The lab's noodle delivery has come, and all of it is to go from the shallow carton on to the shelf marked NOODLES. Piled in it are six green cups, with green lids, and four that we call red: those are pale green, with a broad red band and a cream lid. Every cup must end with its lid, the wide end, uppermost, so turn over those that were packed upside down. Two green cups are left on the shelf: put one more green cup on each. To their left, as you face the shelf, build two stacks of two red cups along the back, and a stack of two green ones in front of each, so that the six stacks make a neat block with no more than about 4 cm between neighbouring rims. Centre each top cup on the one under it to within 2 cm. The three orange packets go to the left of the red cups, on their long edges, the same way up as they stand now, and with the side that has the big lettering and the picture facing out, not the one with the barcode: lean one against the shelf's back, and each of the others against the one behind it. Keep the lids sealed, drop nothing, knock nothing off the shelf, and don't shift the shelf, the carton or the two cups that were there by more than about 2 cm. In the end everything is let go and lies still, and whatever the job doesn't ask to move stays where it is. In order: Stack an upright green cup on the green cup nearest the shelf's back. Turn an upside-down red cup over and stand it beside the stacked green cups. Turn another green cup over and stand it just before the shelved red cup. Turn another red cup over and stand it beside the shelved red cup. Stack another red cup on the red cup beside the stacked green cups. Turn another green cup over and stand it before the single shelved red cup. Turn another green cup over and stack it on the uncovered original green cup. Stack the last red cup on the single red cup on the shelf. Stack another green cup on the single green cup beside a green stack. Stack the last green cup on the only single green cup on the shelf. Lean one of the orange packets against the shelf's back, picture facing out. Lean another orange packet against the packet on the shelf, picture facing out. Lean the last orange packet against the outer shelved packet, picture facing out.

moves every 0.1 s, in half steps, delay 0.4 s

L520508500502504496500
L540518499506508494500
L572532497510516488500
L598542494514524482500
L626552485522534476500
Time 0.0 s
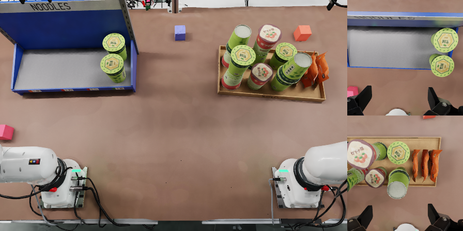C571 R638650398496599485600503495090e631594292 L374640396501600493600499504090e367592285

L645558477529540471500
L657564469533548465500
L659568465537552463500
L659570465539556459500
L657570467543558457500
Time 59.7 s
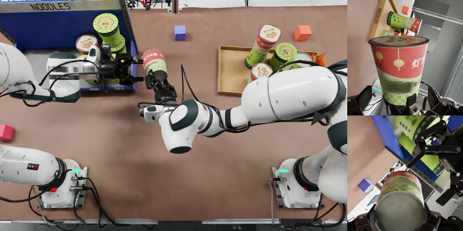C571 R474690361472526592433426500074e589604289 L464689361599512504510405528090e372592282

L548510513496508496500
L540510513496506496500
L536506511498506496500
L532504509498506496500
L530504507498506496500
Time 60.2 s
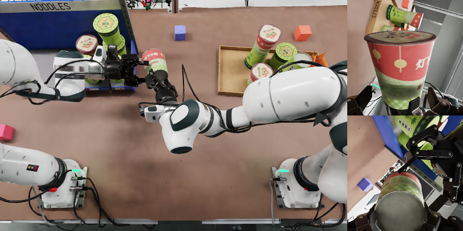C571 R475689361472525593433426500074e589604289 L470690360599511500510405528090e374592285

L530504507498504496500
L530506505498506496500
L526504505
L520504504
L516504504
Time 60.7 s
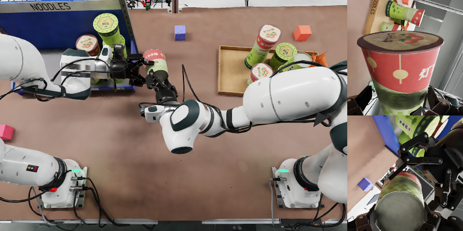C571 R475689361472525593433426500074e590604289 L474691360600509497510405529090e375594290

L512502504
L512502504
L512500504
L510502504
L506502504
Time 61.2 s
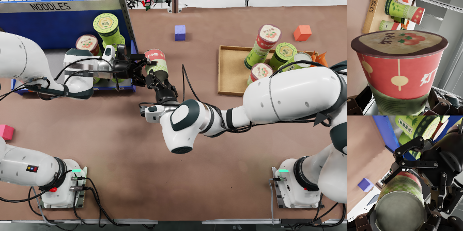C571 R475689361472526592433426500074e590604289 L476691360600509495510405529090e376595292

hold
L496502502
L494500502
L494500500
L496498500
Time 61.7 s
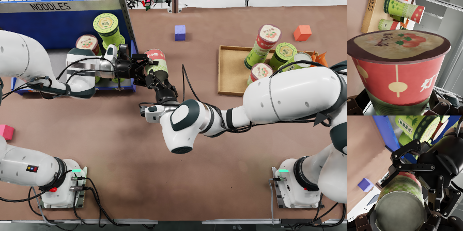C571 R475689361472526592433426500074e590604289 L478691361600508494509405530090e376595293

L496500498
L498500496
L498500496
L498500496
L498500496
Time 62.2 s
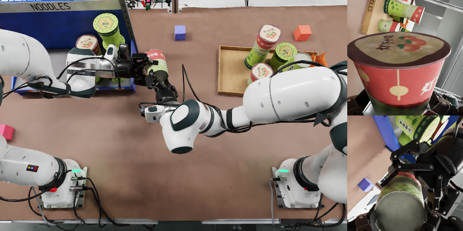C571 R475689361472526592433426500074e590604289 L478692361600507495509405530090e376596294

L498500496500500502460
L498500496500500502460
L498500496500500502460
L500502494500500502460
L500502494500500502460
L500502494500500502460
R498498500500500500517 L500502494
R498498500500500500517 L500502494
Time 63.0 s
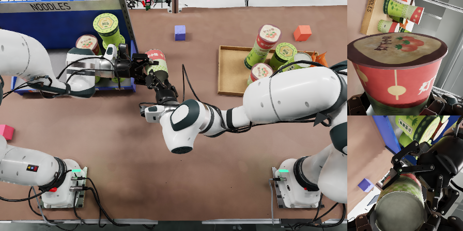C571 R475690361472526592433426500074e590604289 L478691362600507495508405530081e376596294

R498498500500500500517 L500502494
R500498500500500500513 L500500494
R508498478 L492500516
R515494456 L485502534
R531490441498500502500 L467502547506500502490
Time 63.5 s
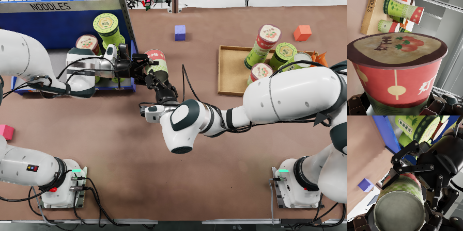C571 R475689361472526592433426500084e590604288 L478692361600507495509405530081e376596294

R547488431498502502500 L449504561510500504490
R575496454496510510500 L419492558522500508490
R596508484492516518500 L395482548532498511490
R624526523487528534500 L363466533548498517490
R645538549483536544500 L340452517562496523490
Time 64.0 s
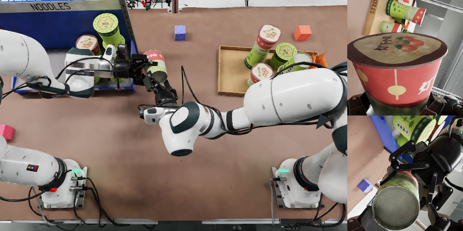C571 R474688357471526592434425500090e591603287 L476693363599509495510405529081e376595293

R667548571481550562500 L320446508573494530490
R682552582478558574500 L310444502583492536490
R684550582482566584500 L308448504589492538490
R682548578484570590500 L310454508591494540490
R675544572490572592500 L312462518593494540490
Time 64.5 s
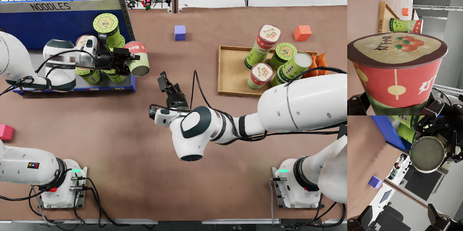C571 R486687356476526594447416509090e596599283 L458692371598519499519402509081e371593289

R669544568496574592500 L313470528593494540490
R663542563502574592500 L315478540591494540490
R661544563508576592500 L317484546589494540490
R659544563514576590500 L319490556583496538490
R659546563518576588500 L321494562579496536490
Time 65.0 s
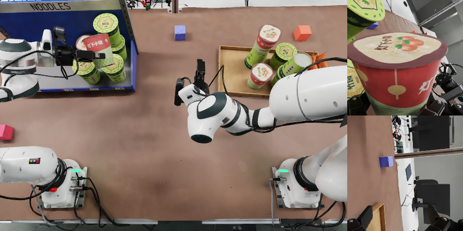C571 R517696373501530596506405529090e602597284 L422685374590537521543420458081e367589262

R661550565522578586500 L324506572571498531490
R661556565526578585500 L328520582565496527490
R661562567530578579500 L350542595546498517490
R661568569532576575500 L368558605528500507490
R643568565529566563500 L396584610514500500490
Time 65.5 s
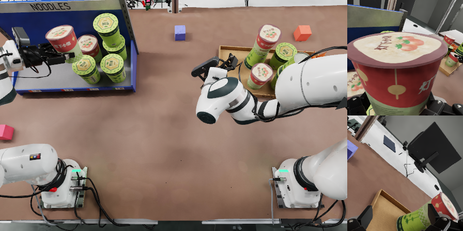C571 R548702388529532590574433500090e605597288 L384683383577539551562474426081e366590255

R625566561525556553500 L416602612506500496490
R597562554519544540500 L444626609504500494490
R577560548515536532500 L462640605504502494490
R557556541510524522500 L474636595504502494490
R545556539506516514500 L482630590
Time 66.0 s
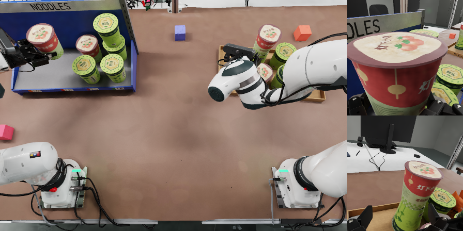C571 R578707402552534579585480452090e607598295 L361691393572535560565500424081e359591272

R527548527500510508500 L488608580
R514540518 L491590570
R504534512 L493570558504498496490
R500532506 L493558550506498496490
R500532504 L495546542506498496490
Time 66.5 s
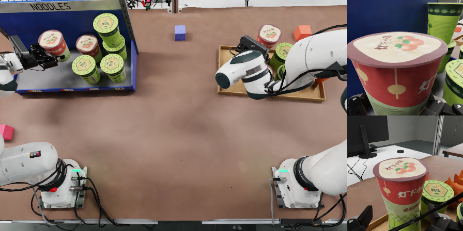C571 R592712410561535571576500435090e607600301 L357715406572535559564499423081e352599300

R502528504 L495542536506498496490
R502520506 L495536534506498496490
R502510506 L495532532506498496490
R500502504 L493522528504498496490
R498496502 L491516526504496496490
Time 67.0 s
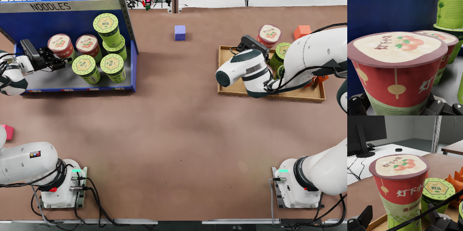C571 R593715411561537570575501434090e607601303 L358728412573535559563499423081e349607312

R498494500 L490510524504496496490
R498494500 L490506522506496496490
R500494498 L492506522506498496490
R500494498 L492506522506498496490
R500496498 L492508518
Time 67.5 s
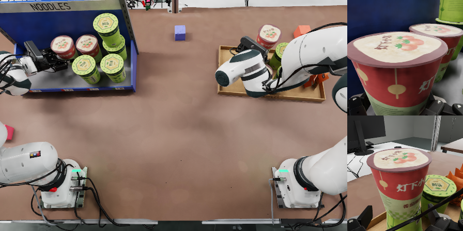C571 R593718412562537569575501433090e606603305 L358732413573535559563499422081e348610315

R500496496 L492508514
R500496496 L494506506
R500496496 L494500502
R500496496 L494498498
R500496496 L496496496
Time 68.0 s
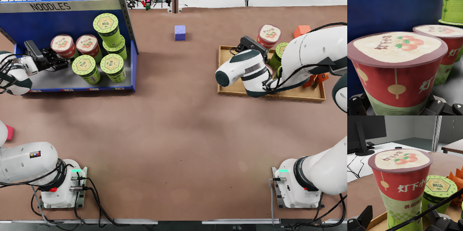C571 R593717412561537570575501434090e606603305 L358732415573533560564500423081e348611316

R500496496 L498498496
R500496496 L500498496
R500496496 L502498496
R502496496 L502498496
R502496496 L502498496
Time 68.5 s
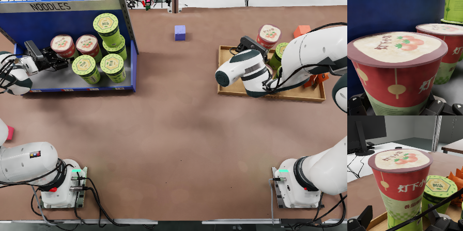C571 R593717412561537570575501434090e606603305 L357733416573532561564500423081e347612318

R502496496 L502498496
R502498496 L502498496
L502498496
L502498496
L502498496
L502498496
L502498496
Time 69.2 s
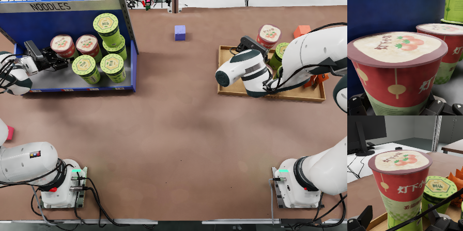C571 R593717412561537570575501434090e606602305 L357733416573532561564500423081e347612318

L502498496
R510506514502502500500 L502496496498500500514
R519512528502506500500 L500496496498500500509
R529518541502510500500 L500498498498500500509
R537526553500512500500 L500498500498500500506
R537532557500512500500 L494502490498498500500
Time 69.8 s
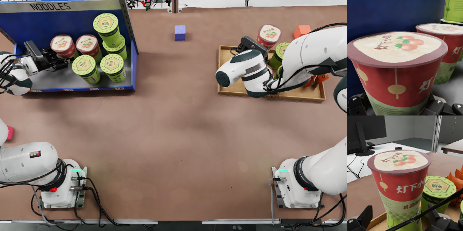C571 R593717411561537570575501434090e606602305 L357733416573532561564500423081e347612318

R533540557500512500500 L488504480496496500500
R529542551498510498500 L475504469494492500500
R527542543498508498500 L465502463494490500500
R517536534498506498500 L457492463496488500500
R509530528 L457484467498488500500
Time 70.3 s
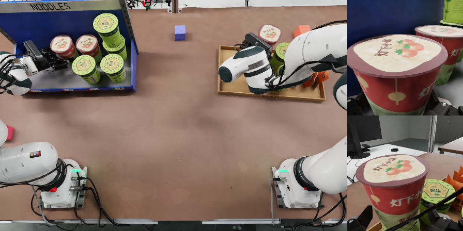C571 R599716415564537567572502431090e607603306 L357732415573532561564500423090e347611317

R504524524 L463480473498490500500
R502522522 L470482479500492500500
R502522522 L478484484500494500500
R500520520 L482488488
R500516516 L484490490500496500500
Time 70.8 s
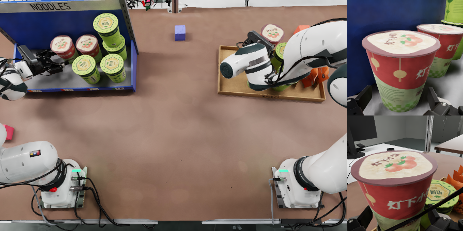C571 R602719419566537565569502428090e607605310 L350731409569533565569498428090e346609313

R498510510 L484492492
L482492492500496500500
R500494498 L482492490
R500492496 L486492492
R500492496 L490494496
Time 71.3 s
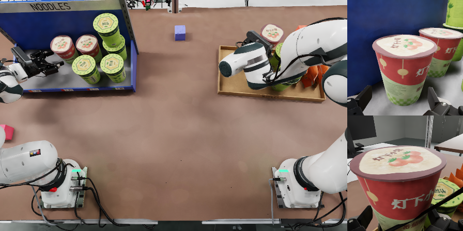C571 R603722421567537564569501427090e606607313 L347728407566533567572498430090e346606309

R500492494 L494496498
R502492494
R502492494
R502492494
R502492494
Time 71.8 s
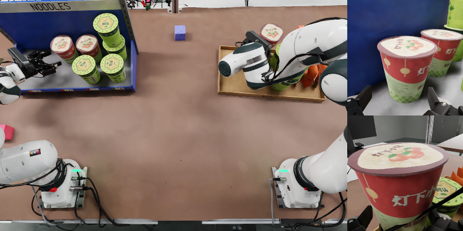C571 R602723422567537564569501427090e605608314 L344727405565532569573499432090e346605308

R502492494
R502492494
R502494494
R502496494
R502498494
R500500496
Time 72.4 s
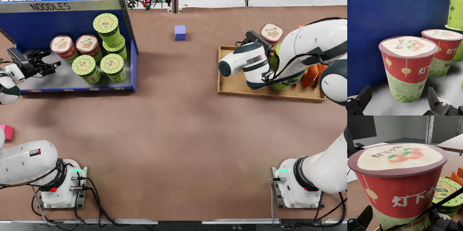C571 R602723422567537564569501427090e605608314 L344727405565533569573499432090e346605308

hold
hold
hold
hold
R504500504
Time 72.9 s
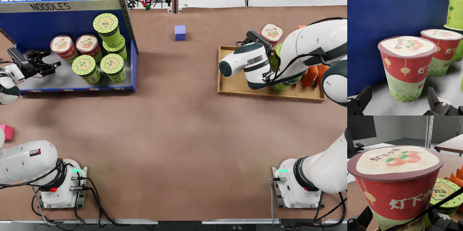C571 R603722421567537564569501427090e606608313 L344727405565533569573499432090e346605308

R510500506500502498500
R514500508
R516502510500504500500
R514504510
R512504510
R510506510
R508506510
R506506508
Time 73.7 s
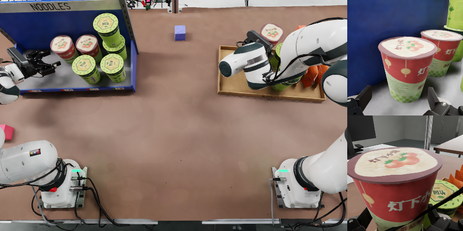C571 R603721421568536564568501427090e606608313 L344726405565533568573498431090e346605308

R504506508
R500506506
R498508506
R496508504
R496508502
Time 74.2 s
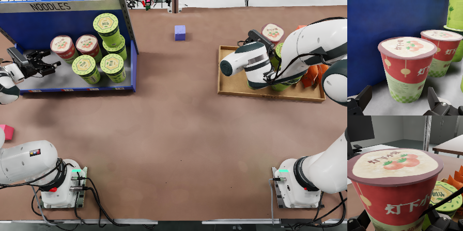C571 R605721422569536563568501426090e606608313 L344726405565533568573498431090e346605308

R496508502
R498508502
R498506502
R500504500
hold
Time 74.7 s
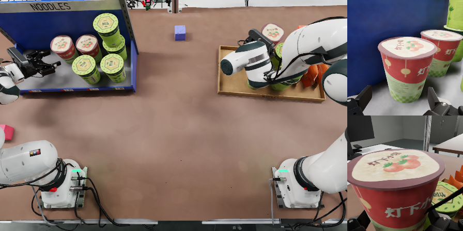C571 R605721422568536563568502426090e606608313 L344726405565533568573498431090e346605308

hold
hold
hold
R500498498500500500460
R500498498500500500460
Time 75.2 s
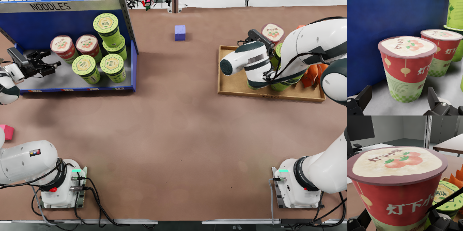C571 R605722423568536563568501426090e606608314 L344727405565533568573498431090e346605308

R500498498500500500460
R500500496500500500460
R500486496500500500460
R500472496500500500460
R496452492
R492434488
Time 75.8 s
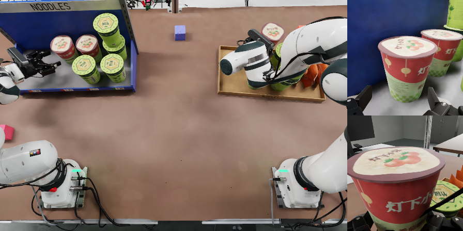C571 R605722423568536563568501426079e606608314 L344727405565533568573498431090e346605308

R477436470
R459444451
R432460423502502500490
R416470398
R397476378502504498490
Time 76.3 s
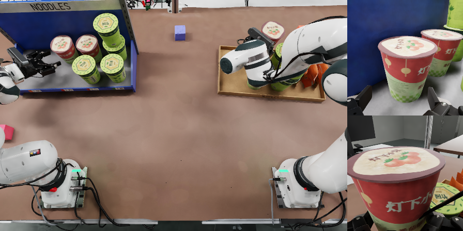C571 R604719423568536563568500427079e606607313 L344727405565533568573498431090e346605308

R387476366
R381478362504504500490
R381484364506504500490
R385498368506506500490
R385514376508506500490
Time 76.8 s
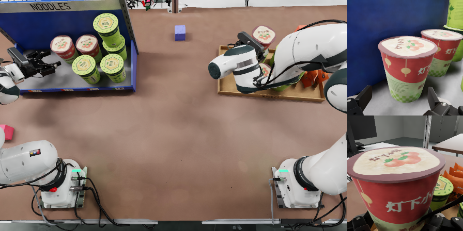C571 R589717411568538562567499426079e603606308 L344727405565533568573498431090e346605308

R384542386506508500490
R384566392506508500490
R390588400506508500490
R396600406506508500490
R410596416506508498490
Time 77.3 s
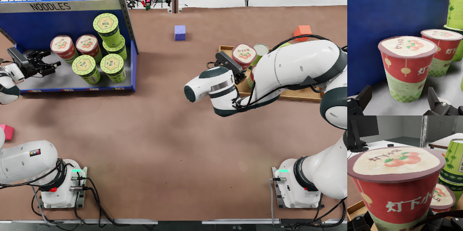C571 R565717386568538562568499426079e594607302 L344727405565533568573498431090e346605308

R420586426506508498490
R435572441506508500490
R449562453506508500490e436568489
R465552465504508500490e448556485
R479544476506508500490
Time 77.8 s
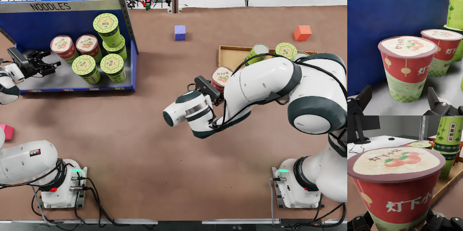C571 R547732369568538563568500427079e580618303 L344727405565533568573498431090e346605308

R486538486506506500490
R492536490506506502490
R496530494506506502490
R498526496506506502490e478522484
R496516496506504502490e482514480
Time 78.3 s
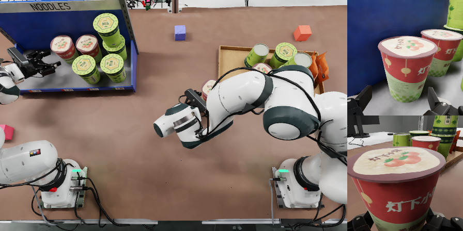C571 R537747360569537562567499426079e568630303 L344727405565533568573498431090e346605308

R496504494508504502490
R494500490506504502490
R496500490504504502490
R498500492504504502490
R498500492504504502490
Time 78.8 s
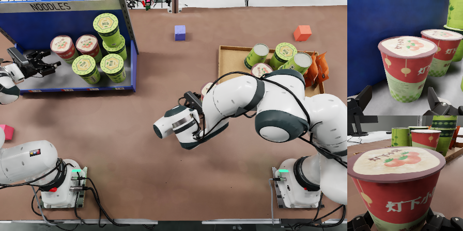C571 R537752360570537561566499425079e565635303 L344727405565533568573498431090e346605308

R498500494504502502514
R498500494504502502512
R500500496502502502512
R500500498500500500508
R496498490
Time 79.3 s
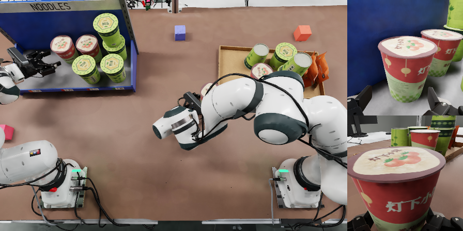C571 R537752360570536561565500424079e565635301 L344727405565533568573498431090e346605308

R490500482498496500500
R479498470498492500500e493492472
R469496461496490502500e491490466
R455482459498488506500
R447466461498488508500
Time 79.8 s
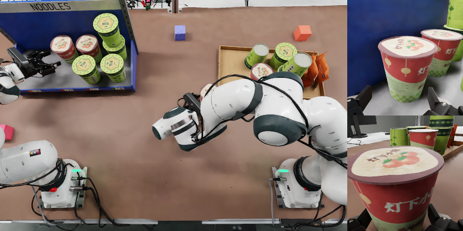C571 R536752359570536561565501424090e564635301 L344727405565533568573498431090e346605308

R449454467498488508500
R455446471498490510500
R474454481498492506500e515460472
R490466490498494504500e514466480
R500476496
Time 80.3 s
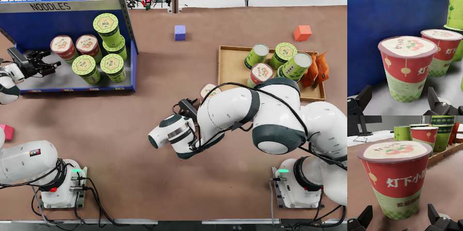C571 R529752352566538565569503428090e562635295 L344727405565533568573498431090e346605308

R508484502
R510488502
R512488502
R510486500
R508486498
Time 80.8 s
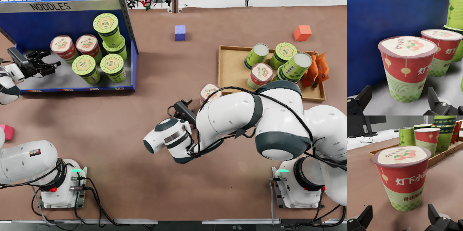C571 R523748348563539567571506430090e562632291 L344727405565533568573498431090e346605308

R506490498
R504494500
hold
R500504502
R498506502
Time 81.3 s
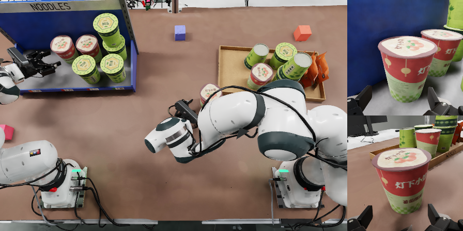C571 R524747349562540568572506431090e563631291 L344727405565533568573498431090e346605308

R498506502
R498506502
R498506502
R496506500
R496506500
R496506500
R496506500
R492484496498502500500 L502478498
R490460492498504500500 L506456498500504500500
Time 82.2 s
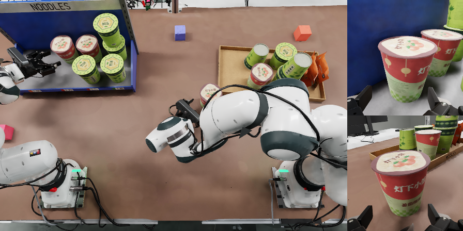C571 R525745349562541568572505431090e564629291 L344727405565533568573498431090e346605308

R492426492494514504500 L512420496500508500500
R500392494490522508500 L518390492498514500500
R510368504486530514500 L532354487498520500500
R520356512484534518500e566420497 L546330481498524500500
R541370529484538520500e572420503 L571322473498530500500
R557388541486538522500 L593326466498532500500
R587414564485546526500 L617348458498536500500
R608436580483554532500 L637370453498538502500
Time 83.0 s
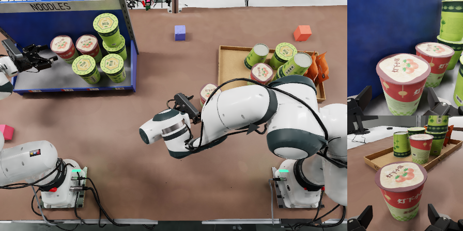C571 R523736348566545560566504425090e566625291 L346716406569533565569499428090e348601302

R628460597483562540500 L655398447496540502500
R638474607485568546500 L667420443496540502500
R642484607489570552500 L673440442496540502500
R640488603493570554500 L675456440496542502500
R636490599501570556500 L675472438496542504500
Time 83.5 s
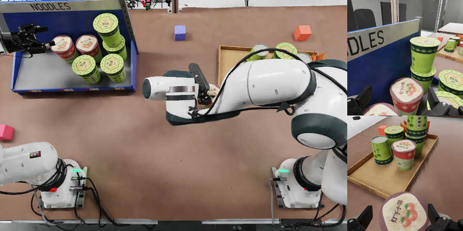C571 R534717359571564530537503407090e581613295 L365683403582532547550499414090e356592284

R634490597507572556500 L673482440496544504500
R634490597513570554500 L673490440496544504500
R632490597515570554500 L671494444496544504500
R628490593519564548500 L671494450496544504500
R624492591521560544500 L669496455496544504500
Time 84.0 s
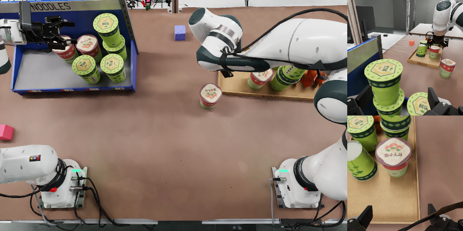C571 R557716382554584498495501400090e596606304 L396673396591531527528499404090e362591277

R606492578519550534500 L671500464496542504500
R591492568517542528500 L671504468496542504500
R567502549514532522500 L671508472498540504500
R551510539512524516500 L673510476498538504500
R530528523508516512500 L673518478498536504500
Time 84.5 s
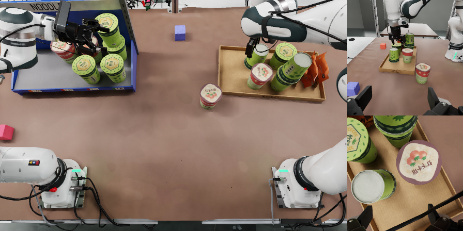C571 R586715408515598492448501414090e612602307 L434671383595532498499499400090e367591279

R516542510504510508500 L674524480498534504500
R504538502502506504500 L672536480498532504500
R500528500 L672546482498530506500
R498516500 L666564485498522504500
R496506500 L662576487498514504500
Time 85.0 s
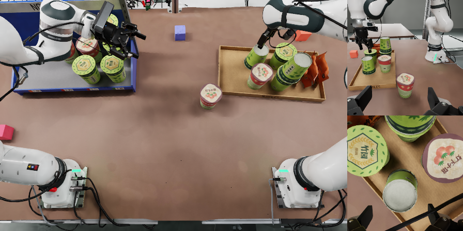C571 R599716418502600499433500426090e618602309 L467671374591532475474499403090e373594289

R496504498 L642596491498508502500
R498504498 L626606495
L600620500
L582630508
L560646513
